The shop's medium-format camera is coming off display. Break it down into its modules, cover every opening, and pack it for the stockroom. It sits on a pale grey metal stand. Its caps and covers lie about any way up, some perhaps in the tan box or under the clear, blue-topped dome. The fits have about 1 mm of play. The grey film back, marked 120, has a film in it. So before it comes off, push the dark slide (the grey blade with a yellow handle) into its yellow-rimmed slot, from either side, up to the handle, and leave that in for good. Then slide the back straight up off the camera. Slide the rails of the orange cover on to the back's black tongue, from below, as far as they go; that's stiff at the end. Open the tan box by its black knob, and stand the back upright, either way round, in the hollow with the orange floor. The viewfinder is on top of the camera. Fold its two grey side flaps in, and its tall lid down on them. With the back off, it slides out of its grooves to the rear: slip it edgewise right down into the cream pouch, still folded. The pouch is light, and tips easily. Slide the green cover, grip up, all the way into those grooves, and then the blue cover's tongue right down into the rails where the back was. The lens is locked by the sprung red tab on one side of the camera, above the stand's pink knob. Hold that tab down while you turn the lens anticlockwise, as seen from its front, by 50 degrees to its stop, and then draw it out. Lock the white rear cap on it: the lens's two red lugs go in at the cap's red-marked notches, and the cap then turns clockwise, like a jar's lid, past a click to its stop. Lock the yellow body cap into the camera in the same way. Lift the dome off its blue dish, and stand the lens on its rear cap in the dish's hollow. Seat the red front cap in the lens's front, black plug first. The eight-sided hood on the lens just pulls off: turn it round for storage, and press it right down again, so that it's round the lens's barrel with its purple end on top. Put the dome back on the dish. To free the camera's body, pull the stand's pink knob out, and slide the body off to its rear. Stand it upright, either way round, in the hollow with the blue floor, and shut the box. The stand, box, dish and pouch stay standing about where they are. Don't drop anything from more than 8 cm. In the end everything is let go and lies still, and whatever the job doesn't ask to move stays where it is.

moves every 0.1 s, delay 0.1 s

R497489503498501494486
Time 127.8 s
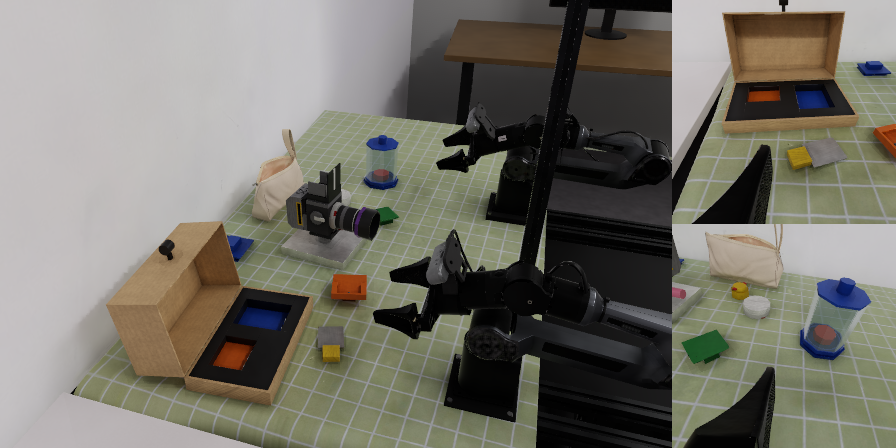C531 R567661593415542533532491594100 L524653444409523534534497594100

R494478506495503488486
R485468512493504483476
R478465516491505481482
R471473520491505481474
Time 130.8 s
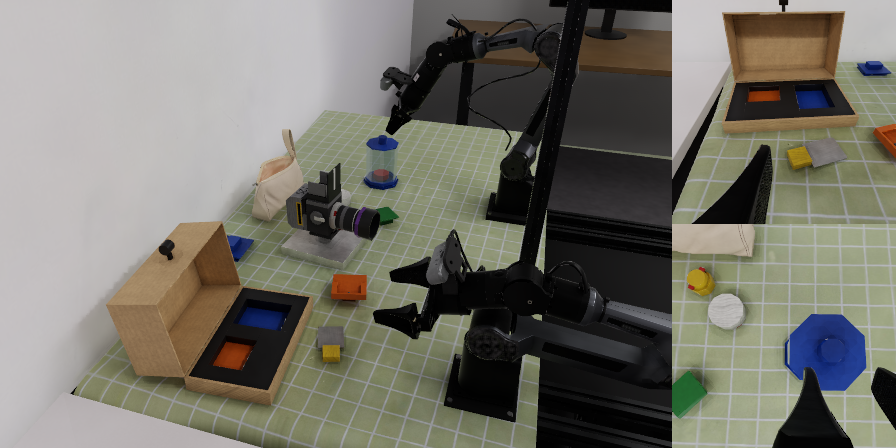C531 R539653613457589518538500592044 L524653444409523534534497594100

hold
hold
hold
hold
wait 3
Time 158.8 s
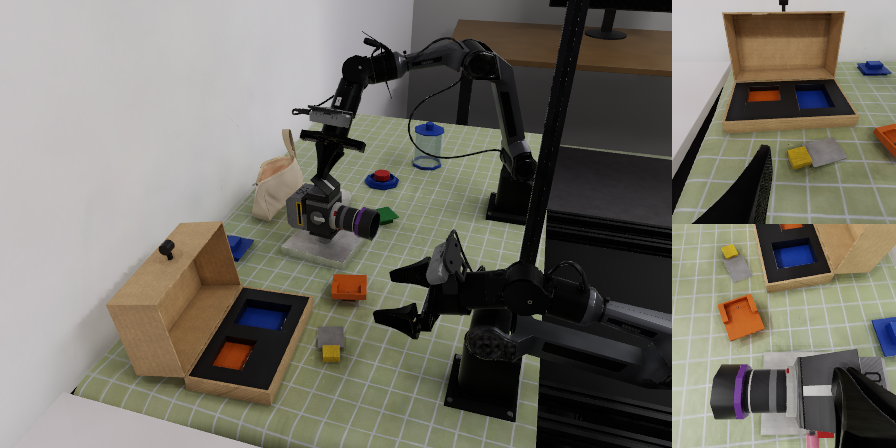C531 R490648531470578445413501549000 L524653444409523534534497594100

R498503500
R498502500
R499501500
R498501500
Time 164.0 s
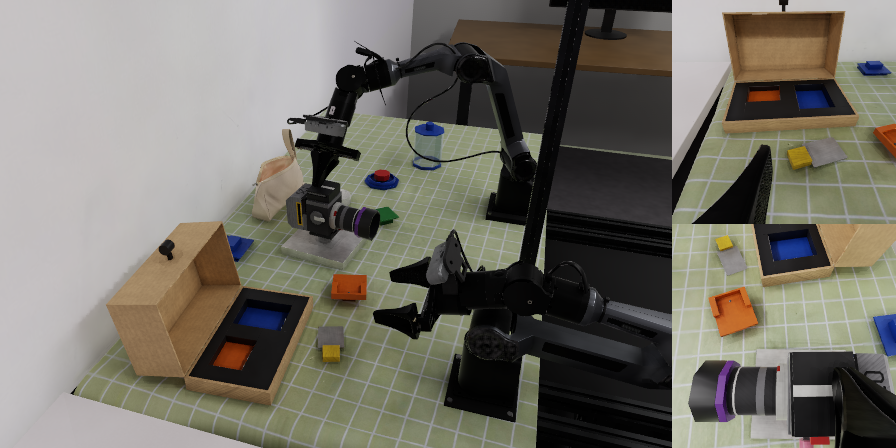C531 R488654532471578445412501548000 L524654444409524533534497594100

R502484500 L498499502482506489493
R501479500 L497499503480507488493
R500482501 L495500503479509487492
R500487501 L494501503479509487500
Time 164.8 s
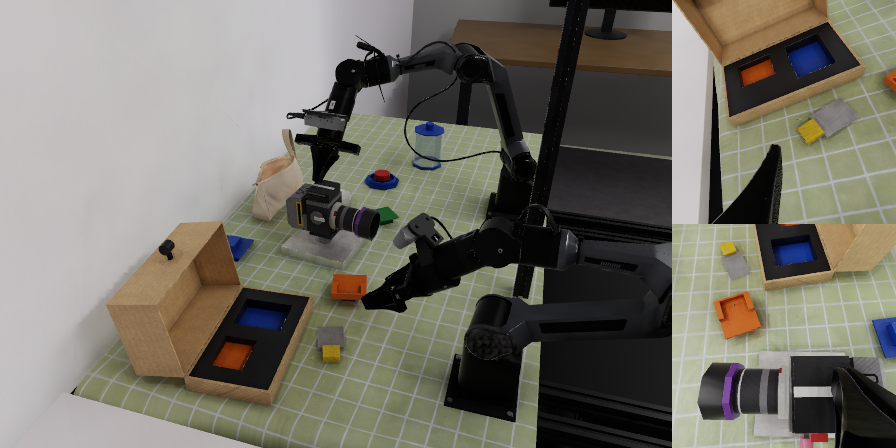C531 R488651532472578444412502547000 L521654446425559530551523583085

R500491501 L489506505481513486495
R500491501 L489507506483512486500
R500491501 L489509506483512486494
R500492501 L489510506484512486495
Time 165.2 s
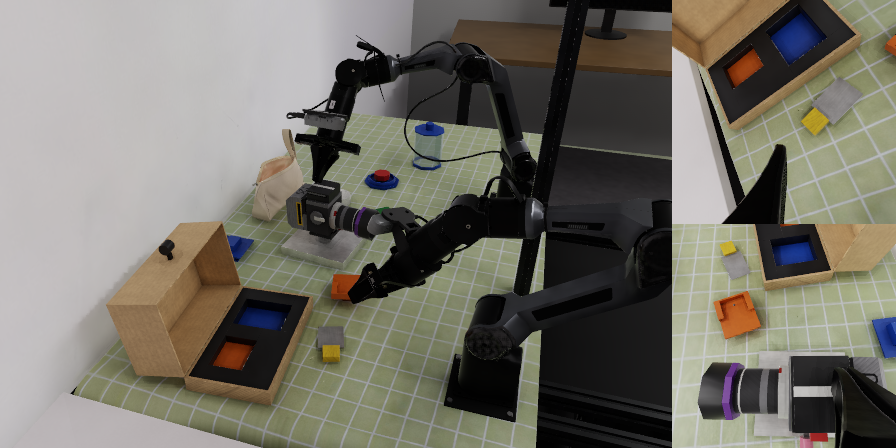C531 R488650532472578445412502547000 L518655447439575525566531568079

R500494501 L488511506483514486494
R500497500 L487512506483515485500
L487514507484516485494
L488515507484515485500
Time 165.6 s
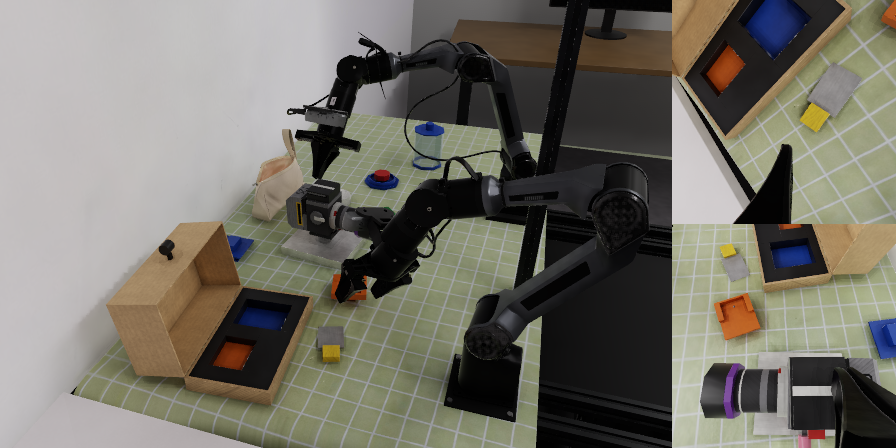C531 R488649532471578445412501547000 L514659449455587518580530552072

L488517507485516485500
L488519506485516485500
L489520506486516484500
L490522506486516484500
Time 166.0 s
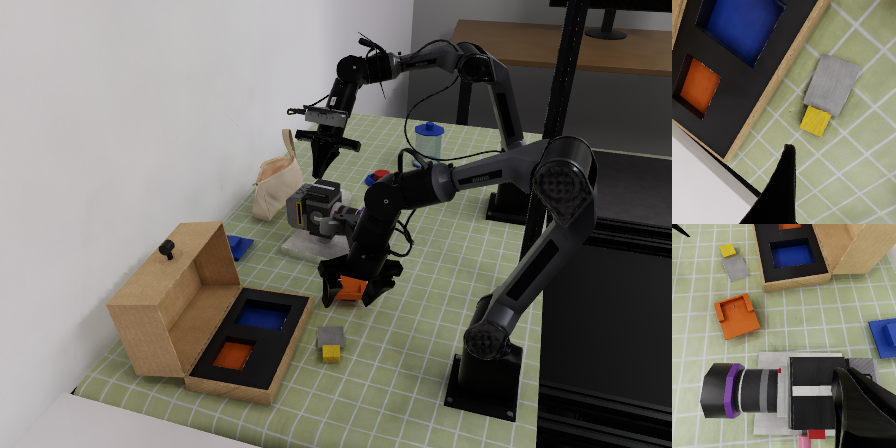C531 R488649532471578445412501547000 L509664451473596509592523533069

L491522505487516484500
L493521504489514486500
L495517503491512488500
L497514502493510490500
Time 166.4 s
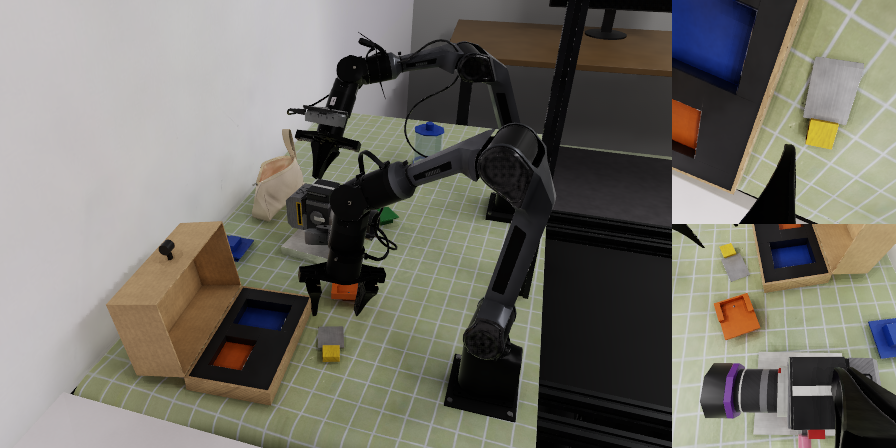C531 R488649532471578445412501547000 L505671452489599500598511515069

L498512502494508491500
L499510501495507493500
L500509501495506493500
L500509501496506494500
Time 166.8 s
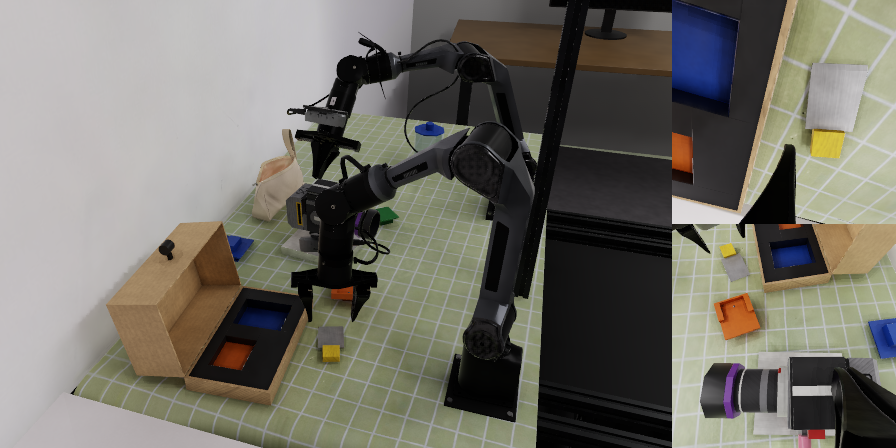C531 R488649532471578445412501547000 L504674453496600496600504507069

L500509501496505493500
L501507501496504494500
L502504500497503496500
L503502499498502497500
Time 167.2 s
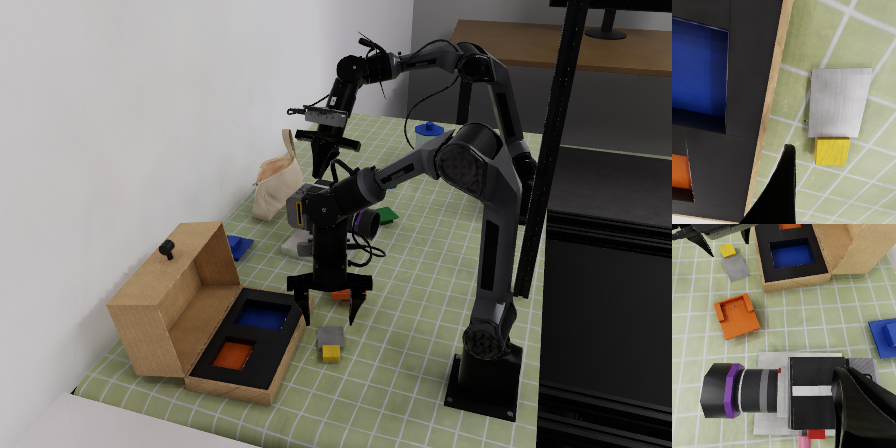C531 R488649532471578445412501547000 L503677453501600492600499502069

L502501499
L502501499
L502501499
L503501499
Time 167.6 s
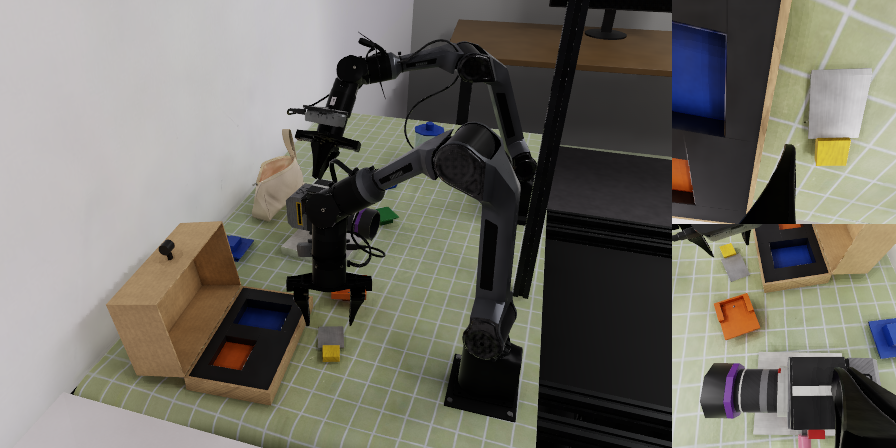C531 R488648532471578445412501547000 L503677453502600492600498501069

L503501499
L502500499
L502500499
hold
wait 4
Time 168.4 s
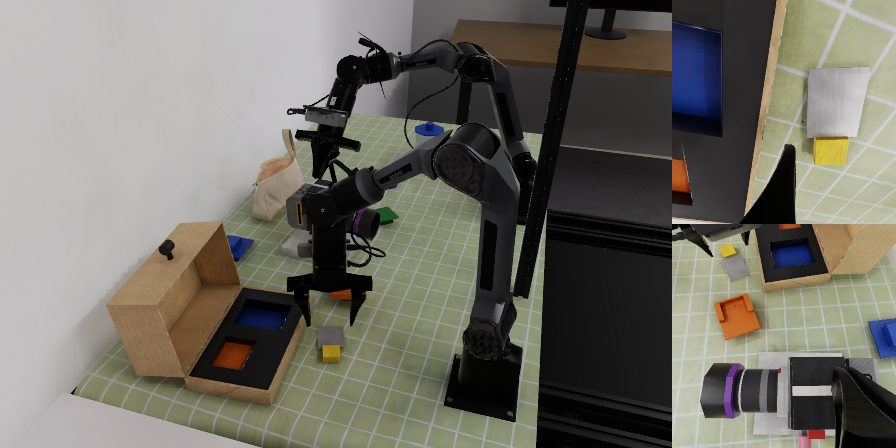C531 R488648532471578445412501547000 L503677453503600491600498501069

hold
hold
hold
L500509501
L499517501
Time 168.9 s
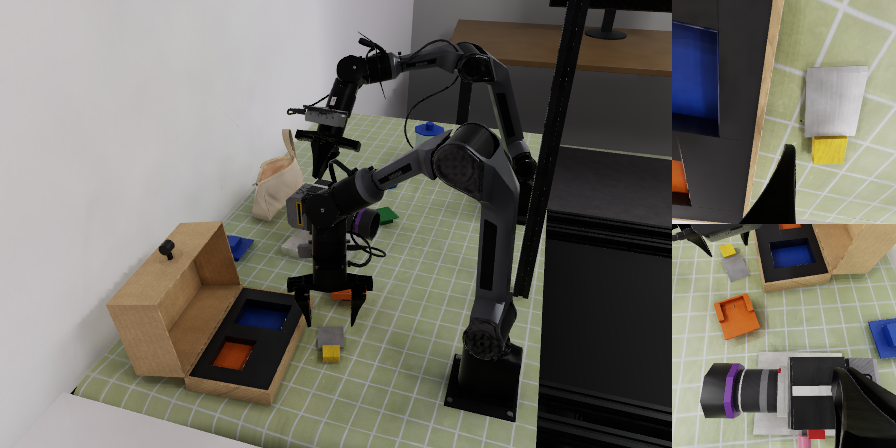C531 R488648532471578445412501547000 L503677453504599490600496501069

L499521501
L499517501
L499514500
L500512500
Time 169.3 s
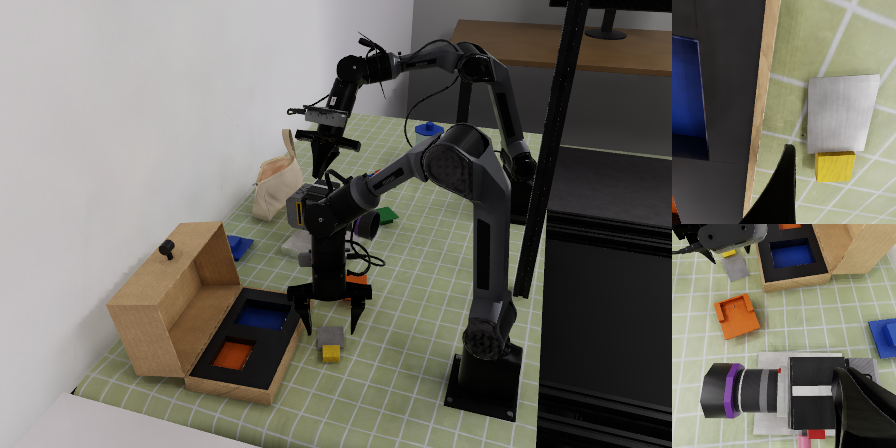C531 R488648532471578445412501547000 L503682453504599490600496499069

L500512500
L500512500
L500509500
L500509500
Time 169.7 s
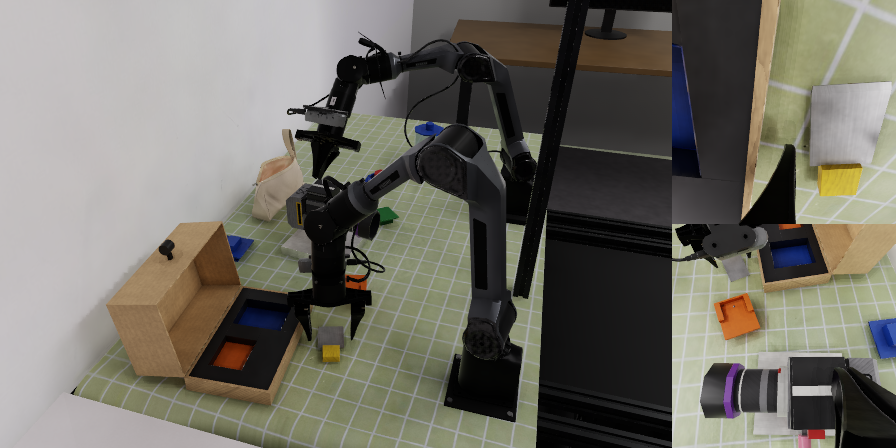C531 R488648532471578445412501547000 L503685453504599490600495499069

L500509500
L500509499
L501507499
L501504499
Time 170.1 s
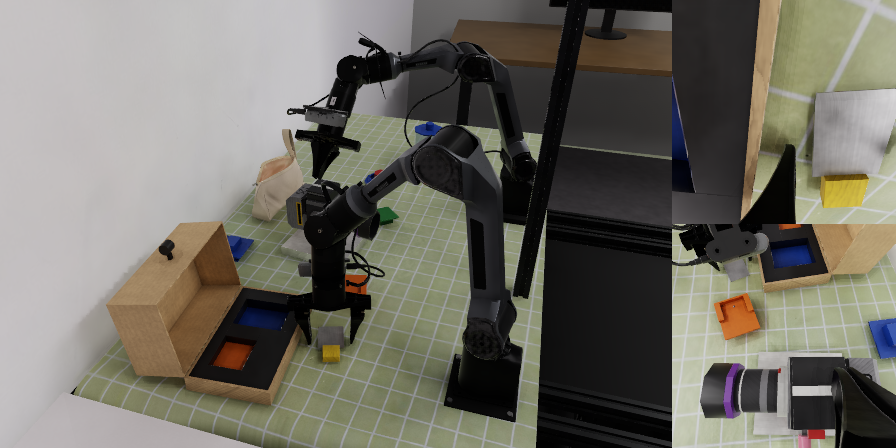C531 R488648532471578445412501547000 L503687453504599490600496499069

L501503500
L500502500
L500502500
L500502500
L500502500
L500502500
hold
L501502499
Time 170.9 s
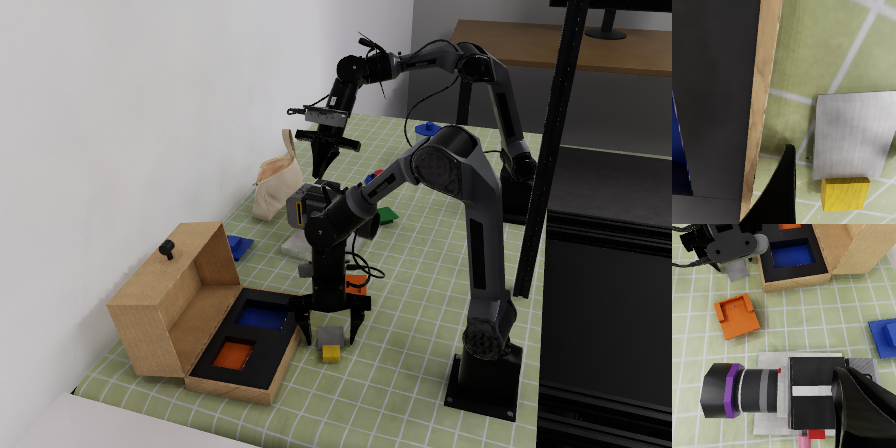C531 R488648532471578445412501547000 L503688453504599490600496500069

L501502499
L501501499500501500460
L501501499500501500460
L502501499500500500460
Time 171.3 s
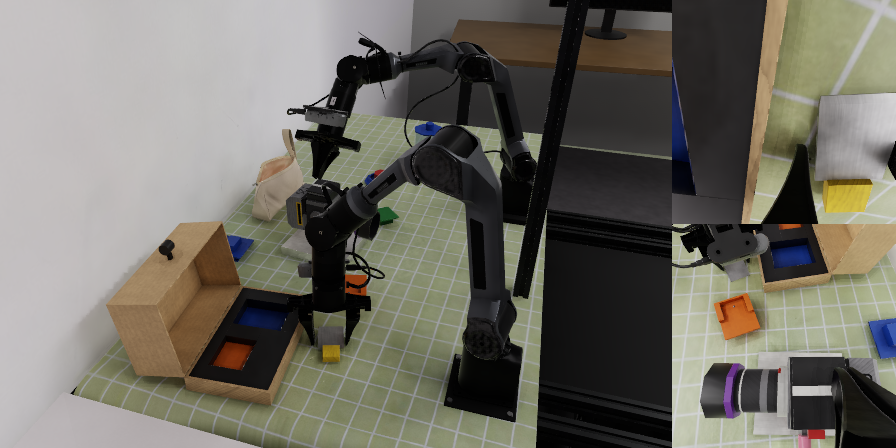C531 R488648532471578445412501547000 L503688453503600491600497500050

L502501499500500499460
L503501498500500499460
L503501498500500499460
L503501498
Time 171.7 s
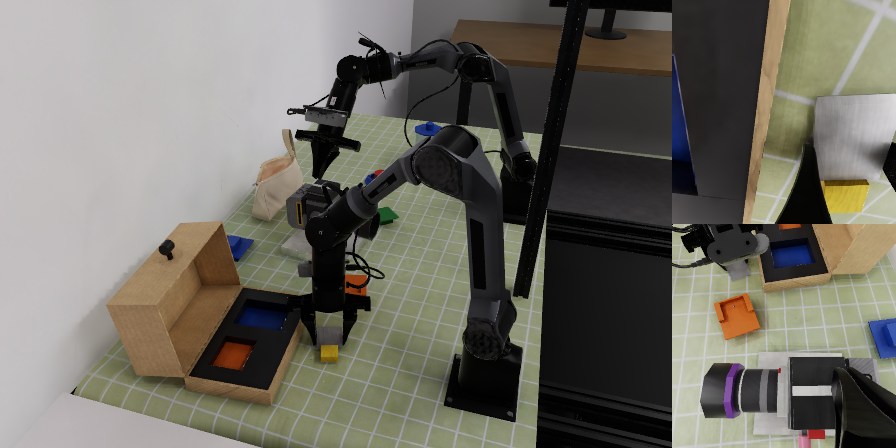C531 R488648532471578445412501547000 L503688453502600491600498500045

L503501498
L503501498
L503501498
L502501498
L502501499
L502501499
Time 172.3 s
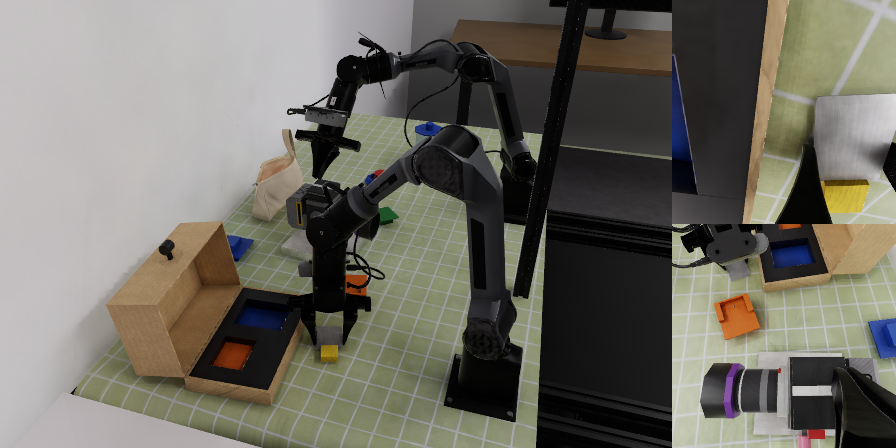C531 R488648532471578445412501547000 L503688453502600491600498499045

L502501499
R501498500494504498514 L502490499
R502495499489507496507 L502479499
R503494500484511494506 L501468502501498502490
R502494501481513493500 L497461507504495505490
R500493503481514494508 L490464516508489509490
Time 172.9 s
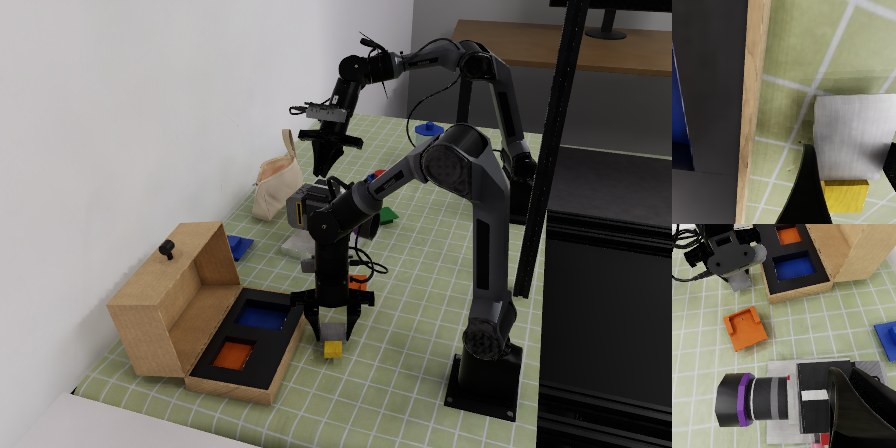C531 R489647531471574440414507551007 L504684452503599490600497499045

R498492505481515494507 L486469524510484510490
R496491507481515494509 L483473530512481511490
R495491509481516494506 L482474533513480510490
R494492511481516494508 L482475534514480510490
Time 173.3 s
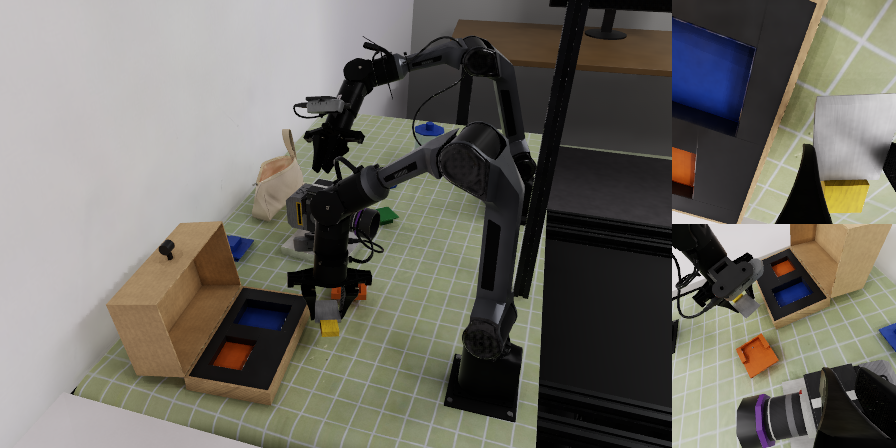C531 R491645531466563430423524559018 L502676457495600497599505513045

R494492512482517494505 L481474536515479510490
R494492514482517494505 L480474537516479509490
R493492516483517495500 L480473538517479509490
R493493518483517495500 L480472539518480508490
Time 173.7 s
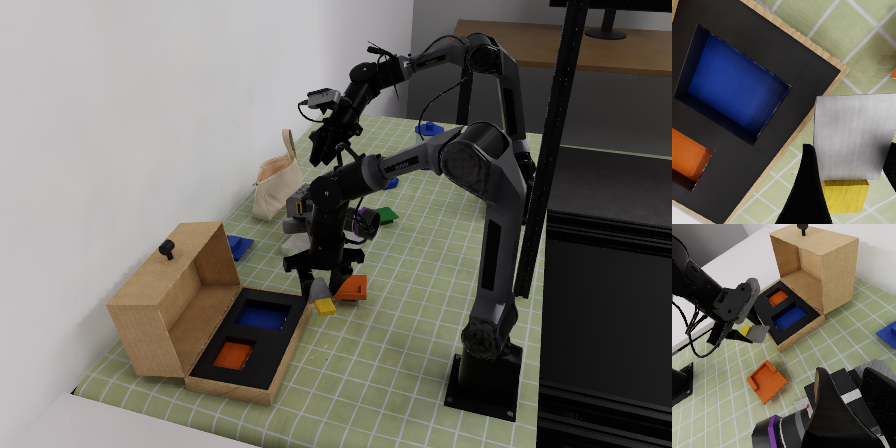C531 R490642534456550425438543565027 L497671468486599509592510538045

R493494520483517495500 L481472539518480507490
R493495521483517494500 L482471539518480506490
R493495523484518494500 L482471540519480505490
R495497517489513496500 L483472540519480504490
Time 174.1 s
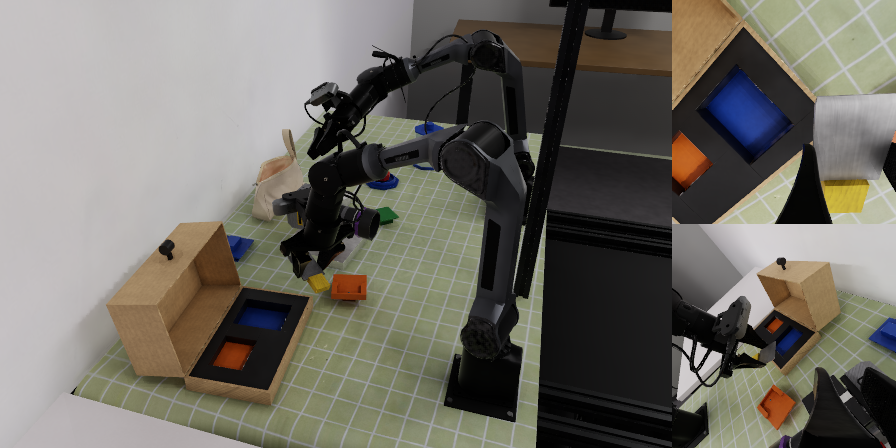C531 R489640539446539426452558566027 L492664479477595521581507558045

R496500511494508498500 L484472540519481503490
R498502507497504499500 L485471540520481502490
R499503505 L485470540520481502490
R499504505 L486469540520481501490
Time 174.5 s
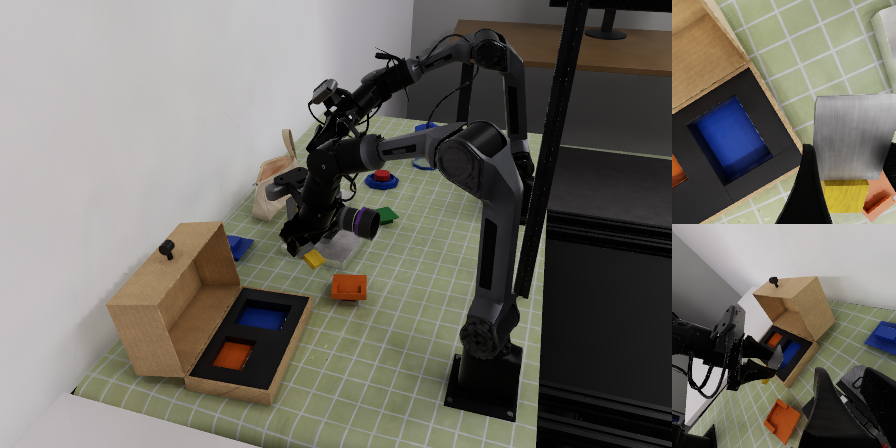C531 R488639541441535427459564565027 L488658490470590531567497574045

R499504504 L487468540521482500490
R500504504 L488468539521482499490
R500504505 L488468539521483499490
R500504504 L489467539522483498490
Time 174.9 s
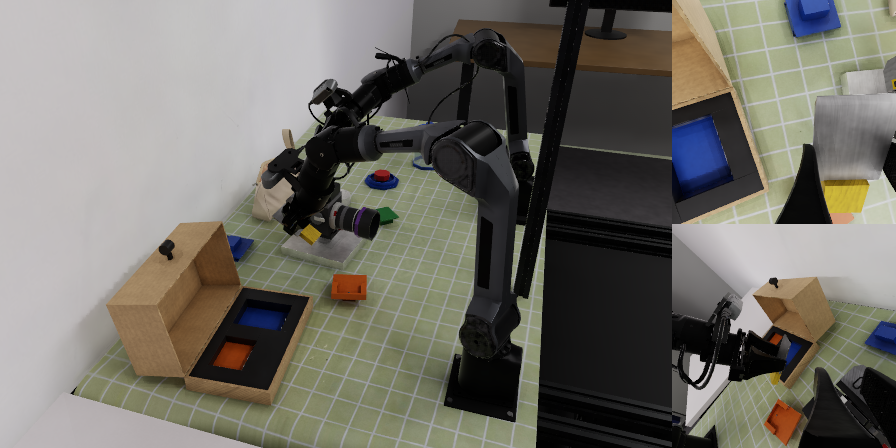C531 R488639541441535427459564564027 L485652500465585540553483583045

R499503504 L490467539522483497490
R499503505 L491466539522484496490
R499503505 L492466539522484495490
R499503505 L493466539522485495490
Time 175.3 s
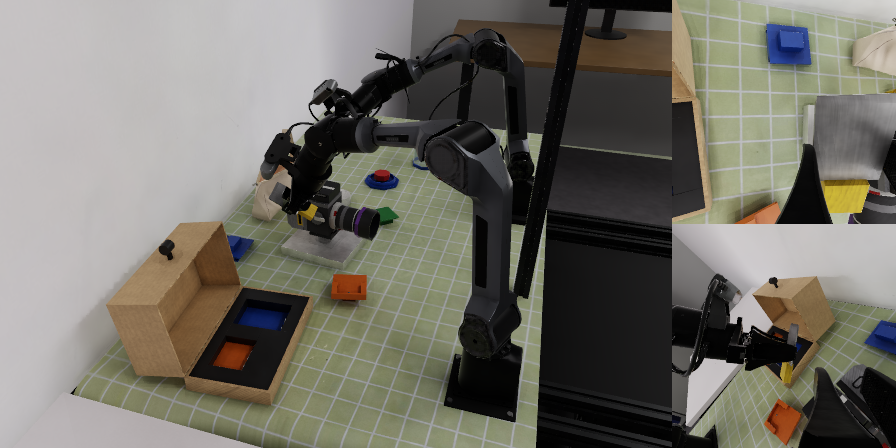C531 R488639541441535427459565564027 L481644512460577549533462586045

R499503504 L493466539522485494490
R499503504 L494468537521487494490
R499503503 L494471534519488494490
R500503503 L495474529517490495490
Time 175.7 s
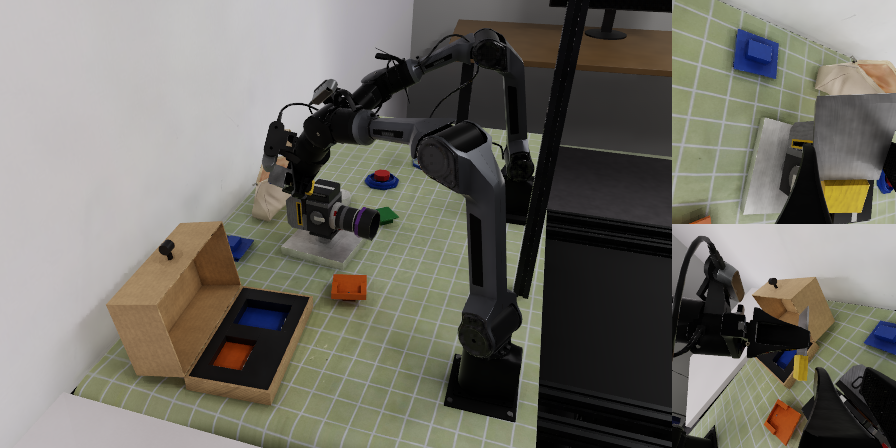C531 R488639542440535428459565565027 L479639521458571556517446582045

R500503503 L495479525514492496490
R500503503 L495482521512494498490
R499501502 L495484519510496499490
R499501502 L495484517509497499490
